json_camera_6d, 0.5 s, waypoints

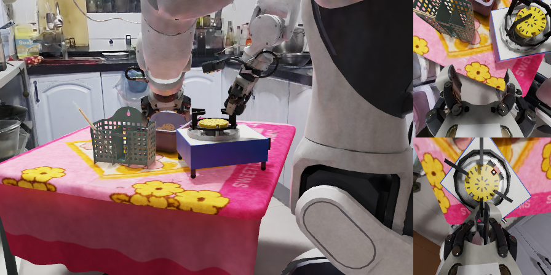R 67 -72 1067, -39 80 45, 46 -25 85, 6. L -100 -46 942, -8 49 87, 99 -4 11, 98. Camera 395, 0 -96 -28
{"right": {"position": [0.067, -0.072, 1.067], "rotation": [-0.800, -0.538, 0.267, 0.455, -0.253, 0.854], "gripper": 0.006}, "left": {"position": [-0.100, -0.046, 0.942], "rotation": [-0.088, -0.870, 0.485, 0.993, -0.038, 0.113], "gripper": 0.098}}

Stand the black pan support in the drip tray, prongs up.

{"right": {"position": [0.066, -0.063, 1.069], "rotation": [-0.796, -0.545, 0.265, 0.461, -0.261, 0.848], "gripper": 0.000}, "left": {"position": [-0.100, -0.046, 0.942], "rotation": [-0.090, -0.870, 0.485, 0.993, -0.038, 0.115], "gripper": 0.098}}
